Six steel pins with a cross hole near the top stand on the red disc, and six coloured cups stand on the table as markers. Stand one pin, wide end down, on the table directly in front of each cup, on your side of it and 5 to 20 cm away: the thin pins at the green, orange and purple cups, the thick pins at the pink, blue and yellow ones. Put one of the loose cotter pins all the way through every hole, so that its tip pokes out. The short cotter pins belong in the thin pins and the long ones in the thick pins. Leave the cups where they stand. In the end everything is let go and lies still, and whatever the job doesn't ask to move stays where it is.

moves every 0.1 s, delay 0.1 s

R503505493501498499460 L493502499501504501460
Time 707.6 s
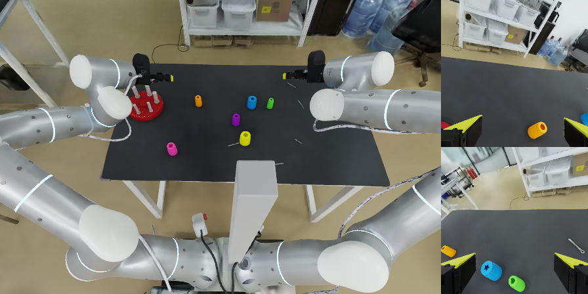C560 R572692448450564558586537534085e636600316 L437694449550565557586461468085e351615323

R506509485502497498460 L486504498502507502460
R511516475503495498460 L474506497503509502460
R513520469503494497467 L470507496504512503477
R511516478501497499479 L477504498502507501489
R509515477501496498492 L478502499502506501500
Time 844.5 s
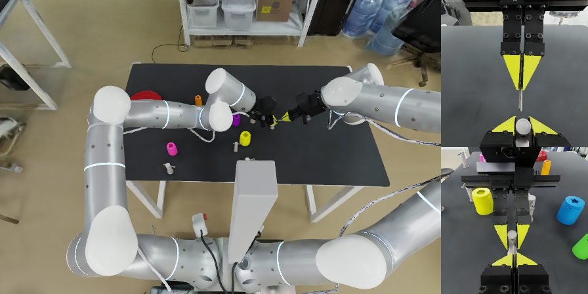C560 R566724416429571502504500600001e646609318 L557730415571571499499500400013e410651371

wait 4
R500500499
R500500498
R499500498
R498499500
R498499500
R498499500
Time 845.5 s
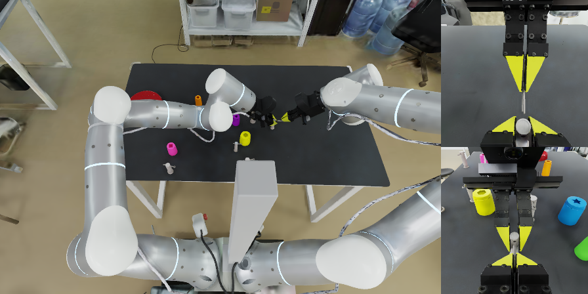C560 R565724415429571502504500600001e646609318 L557730415571571499499500400013e410651371

R498500500
R498500500
R498500500
R498500500
hold
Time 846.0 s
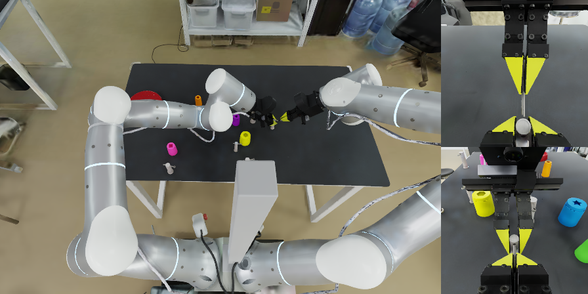C560 R564724415429571502504500600001e645609318 L557730415571571499499500400013e410651371

R499500499
R499500500
R498500500
hold
R498500500
R497500500
R496500499
R494499499500498500500
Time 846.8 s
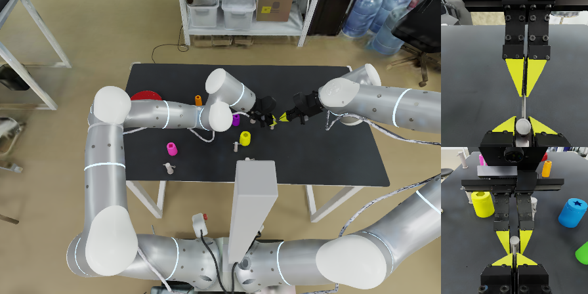C560 R564724415429571503504500600001e645609318 L557730415571571500499500400013e410651371

R492499499500496500500
R500500500500500500500
R500500500500500500500
L501500498
hold
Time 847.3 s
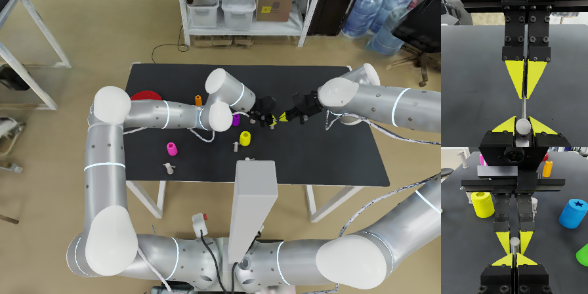C560 R563724415430571502503500600002e645609319 L557730415571571500499500400013e410651371

hold
hold
R502499500
R502499499
R502499499
hold
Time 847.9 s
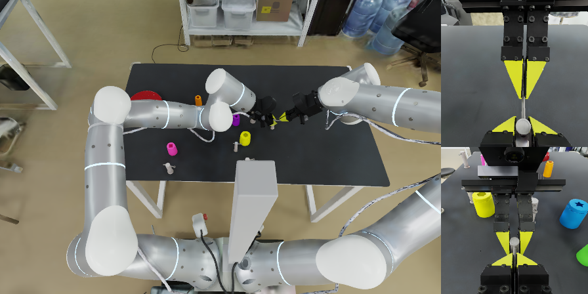C560 R563724415430571502503500600002e645609319 L557730415571571499499500400013e410651371

R500500499
hold
R499500499
R498500499
R497500500
R496500500
R495500501500498500499
R494500502500496500499
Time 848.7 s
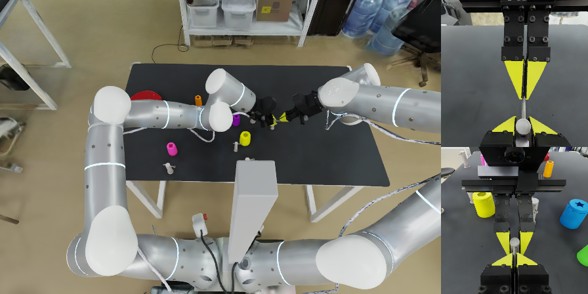C560 R563724415430571502502500600002e645609319 L557730415571571499499500400013e410651371

R493499502500496500500
R492500501
R493500501
R492500501
R492499500
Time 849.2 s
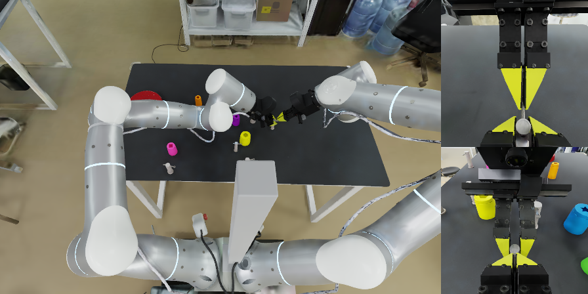C560 R561724415430571499498500600002e644610321 L557730415571571499499500400013e410651371

R492499500
R494499500
R496500500
R498500500
hold
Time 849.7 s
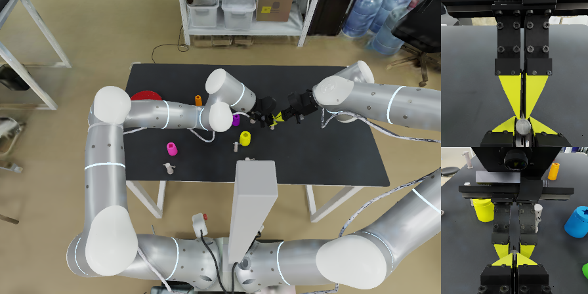C560 R558724416430571499498500600002e643610321 L557730415571571499499500400013e410651371

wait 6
R499499500500499500517 L500500500500500500518
R499499500500499500517 L500500500500500500518
R500500500500499500513 L500500500500500500514
hold
hold
hold
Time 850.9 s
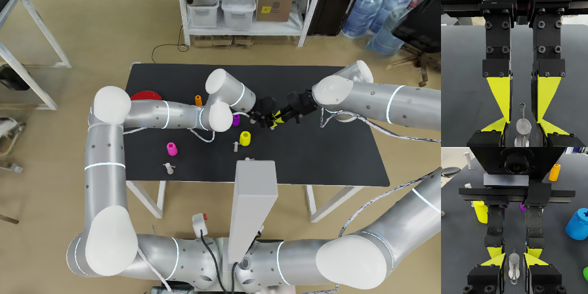C560 R558724415430571498497500600018e643609321 L557730415571571499499500400029e409650371

hold
R502497500 L494490500
R503494500 L489481500
R504491501 L483469501
R505490502 L482464501
R504491502 L484466500
R505491502 L484466500
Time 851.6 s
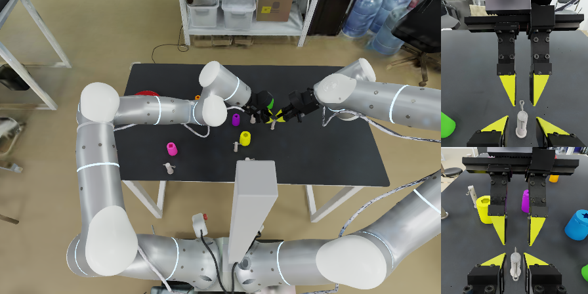C560 R559722415430571497497501600018e643609320 L551721415571571499499500400029e403644368

R505491501 L482465498
R506490502 L481462499
R504493502 L488474500
R505492502 L483480500
R506490501 L474483497
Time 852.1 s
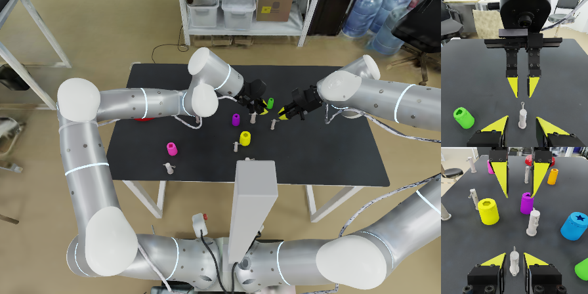C560 R561718415430571498497500600018e645608318 L543707416571571499499500400029e395635364

R508488502 L466478500
R505491502 L477485501
R505492502 L476490500
R506491501 L470493496
R508489502 L461492499
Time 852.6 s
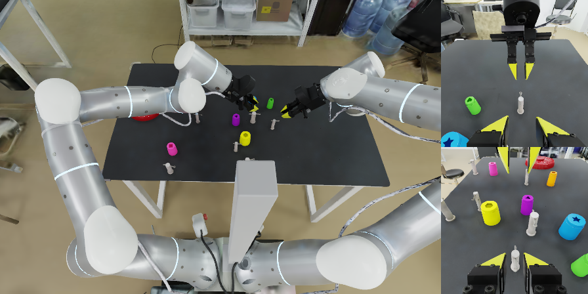C560 R564715415430571497497501600018e646607315 L531701415571571499498500400029e385631359

R506492502 L473494501
R505492502 L474494499
R506492501 L470494496
R507490502 L461493499
R505493502 L473495501
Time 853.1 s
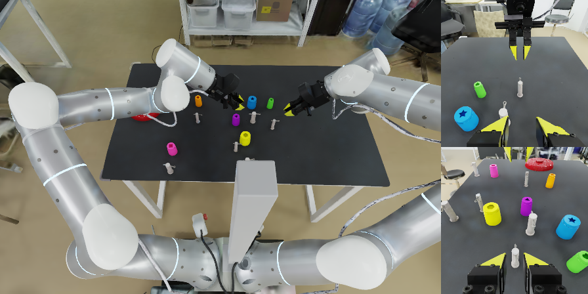C560 R566711415430571497497501600018e647607313 L516699415571571499498500400029e373628352

R504493501 L474495500
R505493500 L470494497
R506491501 L461494499
R505493502 L473495500
R504493502 L474495499
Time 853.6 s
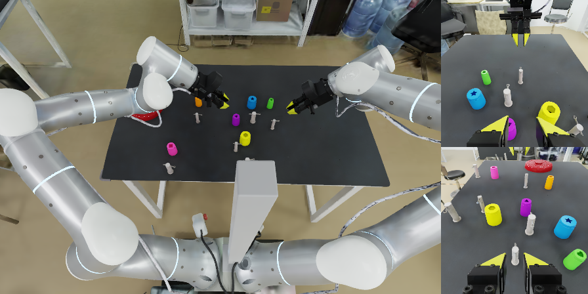C560 R568709415430571498497500600018e648606310 L502697416571571499499500400029e363626345

R504493501 L471494497
R505492501 L461494499
R504494501 L473496500
R504495501 L474495500
R504495501 L471494497
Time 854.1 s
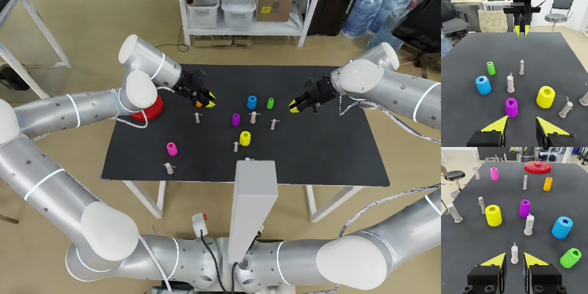C560 R570706416430571498497500600018e649606309 L488696416571571499499500400029e356623336

R505494501 L463494500
R505493501 L464495500
R504494501 L469495499
R503495502 L474495499
R502496501 L484496499
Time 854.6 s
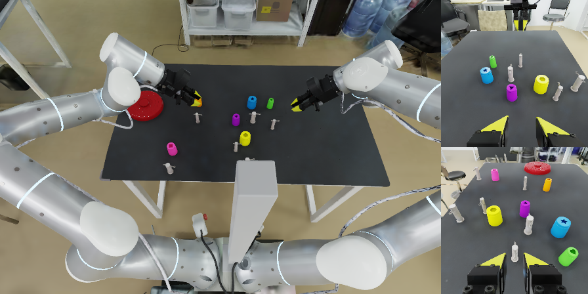C560 R572704416430571498497500600018e649606308 L473694416571571499499500400029e350620328

R502496501 L487497499
R502496500 L488497498
R502497501 L487498499
R502497501 L489498500
R502498500 L492498499
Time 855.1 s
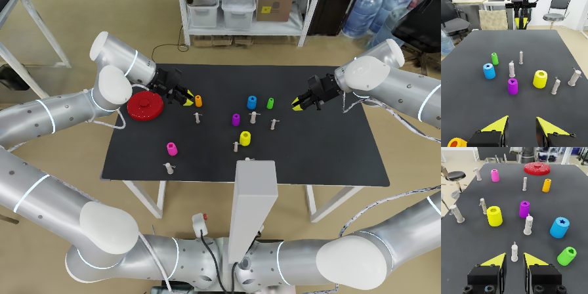C560 R572703416430571498497500600018e650606307 L467693417571571499499500400029e348618323

R502498500 L496498499
R501498500 L497498499
R501498500 L497499499
R501498500 L495499499
R501498501 L494499499
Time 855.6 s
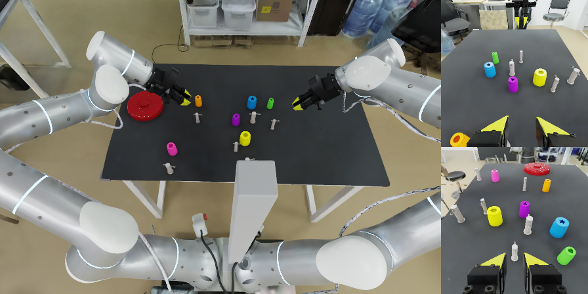C560 R573703416430571498497500600018e650606307 L464692417571571499499500400029e347617322

R501498501 L495498499
R501498501 L497498499
hold
hold
hold
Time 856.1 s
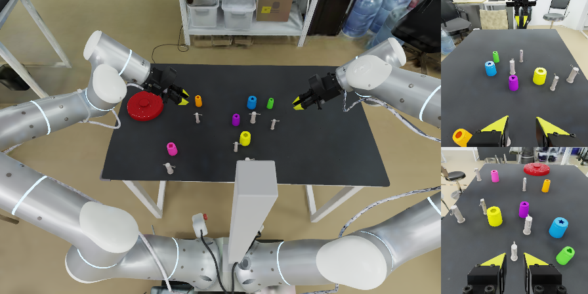C560 R573702416430571498497500600018e650606306 L463692417571571500499500400029e347617320

hold
hold
hold
hold
hold
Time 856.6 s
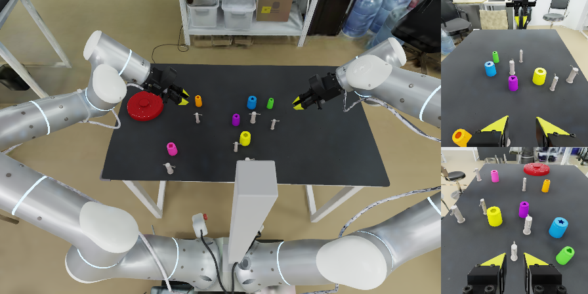C560 R573702416430571498497500600018e650606306 L463692417571571499499500400029e347617320

hold
hold
hold
hold
hold
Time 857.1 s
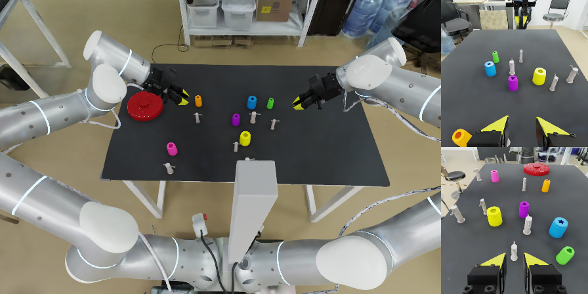C560 R573702416430571498497500600018e650606306 L463692417571571499499500400029e347617320

done
